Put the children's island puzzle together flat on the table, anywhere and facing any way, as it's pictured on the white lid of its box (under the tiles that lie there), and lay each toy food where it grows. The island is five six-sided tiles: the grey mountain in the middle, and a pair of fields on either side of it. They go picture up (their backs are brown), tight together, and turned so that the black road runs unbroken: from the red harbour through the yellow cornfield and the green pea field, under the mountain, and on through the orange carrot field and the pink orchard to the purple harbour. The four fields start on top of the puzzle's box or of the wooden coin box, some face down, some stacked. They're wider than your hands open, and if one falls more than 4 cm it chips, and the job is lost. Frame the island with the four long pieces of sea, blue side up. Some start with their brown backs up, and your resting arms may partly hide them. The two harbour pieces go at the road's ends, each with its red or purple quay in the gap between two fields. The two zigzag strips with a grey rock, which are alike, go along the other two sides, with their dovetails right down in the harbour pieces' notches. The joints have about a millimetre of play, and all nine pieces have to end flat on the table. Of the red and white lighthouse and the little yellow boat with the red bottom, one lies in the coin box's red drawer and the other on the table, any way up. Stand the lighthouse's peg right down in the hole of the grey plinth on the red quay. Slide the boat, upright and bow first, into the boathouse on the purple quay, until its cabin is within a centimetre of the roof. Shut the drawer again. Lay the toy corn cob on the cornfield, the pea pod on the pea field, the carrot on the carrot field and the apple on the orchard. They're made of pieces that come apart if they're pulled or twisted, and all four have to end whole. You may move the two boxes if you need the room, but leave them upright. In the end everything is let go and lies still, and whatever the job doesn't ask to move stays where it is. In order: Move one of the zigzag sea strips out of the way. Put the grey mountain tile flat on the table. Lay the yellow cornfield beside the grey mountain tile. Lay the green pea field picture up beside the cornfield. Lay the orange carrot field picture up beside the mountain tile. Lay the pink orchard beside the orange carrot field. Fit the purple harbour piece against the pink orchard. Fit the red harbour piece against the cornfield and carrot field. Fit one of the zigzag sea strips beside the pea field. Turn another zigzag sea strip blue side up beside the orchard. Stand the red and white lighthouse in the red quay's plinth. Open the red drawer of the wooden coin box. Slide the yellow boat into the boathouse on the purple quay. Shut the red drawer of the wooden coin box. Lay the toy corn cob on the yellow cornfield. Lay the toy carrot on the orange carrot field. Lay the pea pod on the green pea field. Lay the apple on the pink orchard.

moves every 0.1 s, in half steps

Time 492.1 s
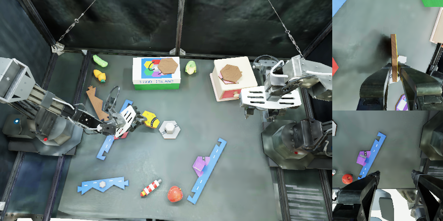C565 R577655314500600499600500496050 L489711333565565539554424535008

hold
hold
L502498500500500500514
L500500502500500500513
L502498500500500500510
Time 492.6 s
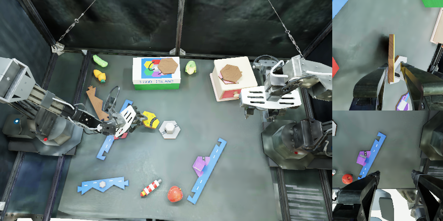C565 R577655314500600499600500496050 L489711333565565540555424535019

hold
hold
hold
L494506494500500498514
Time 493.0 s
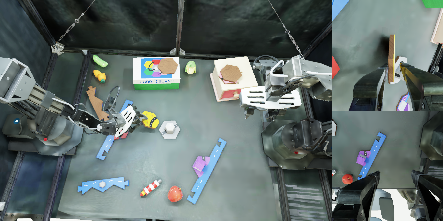C565 R577655314500600499600500496050 L489711333565565540554424535022

L485516489500500498514
L485516491500500500508
L481514485
L477514487
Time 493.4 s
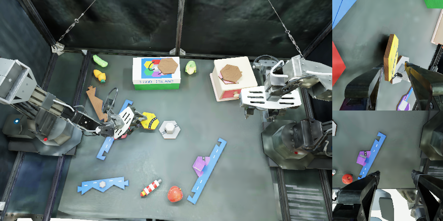C565 R577655314500600499600500496050 L487713332565564540553423536033

L477514485
L479510487
L479508487
L477506489
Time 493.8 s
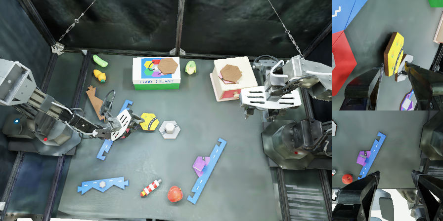C565 R577655314500600499600500496050 L484714330565564540554424535033

L477504489
L481502491
L488500493
L492500496
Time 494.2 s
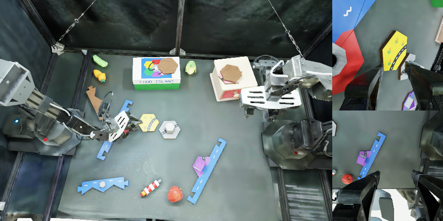C565 R577655314500600499600500496050 L483715329565565540554424535033

L494500496
L494500498
L496498496
L496500496
L496500498
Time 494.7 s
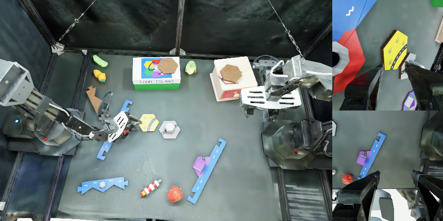C565 R577655314500600499600500496050 L482715329565565540554424535033

hold
hold
L500484500
L500468500
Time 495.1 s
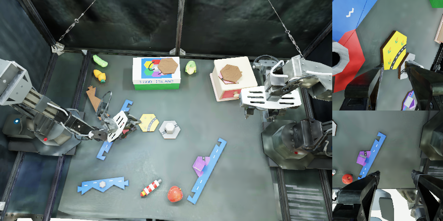C565 R577655314500600499600500496050 L481713329565565540554424535033

L502470498490488495500
L504480498481474489500
L508486498477468487500
L510486495475466485500
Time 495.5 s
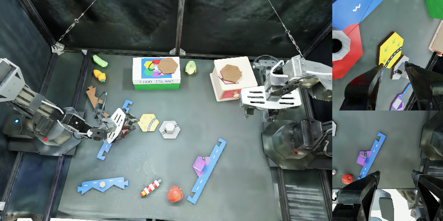C565 R577655314500600499600500496050 L481711329562566543544426550033

L510488497475466485500
L510488497475466485500
L512488497475466485500
L512488497475466485500
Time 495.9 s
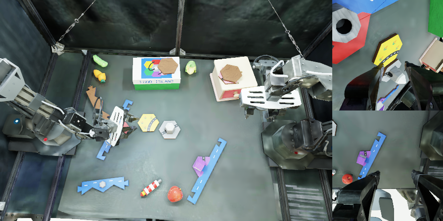C565 R577655314500600499600500496050 L481709330557568546526432569033

L512490497477464485500
L512490497477464485500
L514490497477466485500
L512494499477466485500
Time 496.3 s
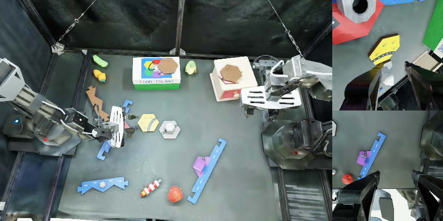C565 R577655314500600499600500496050 L482708330553570548503441581033

L512496501477464485500
L512496501479462487500
L512496501479462487500
L512496503479464487505
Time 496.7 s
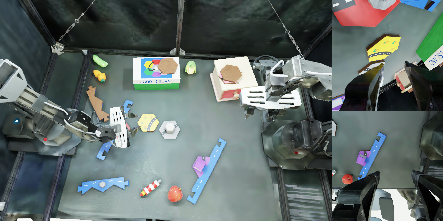C565 R577655314500600499600500496050 L482707330548572550480453586034

L514496503477464485505
L514496503479462485500
L514496505479460485500
L514498505479462485500
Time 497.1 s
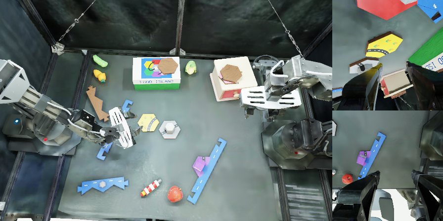C565 R577655314500600499600500496050 L483707330542575551458466584037

L512498507479462485500
L512498507479460487500
L512498505479460487500
L512498503479460485500
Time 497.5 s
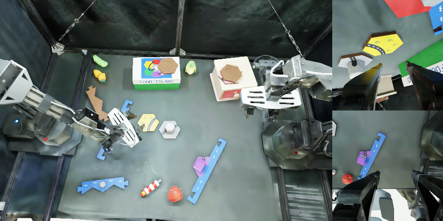C565 R577655314500600499600500496050 L484707331536578551437480575037

L512498503481460485500
L512498503481460485500
L514496503481460485500
L514496503481460485500
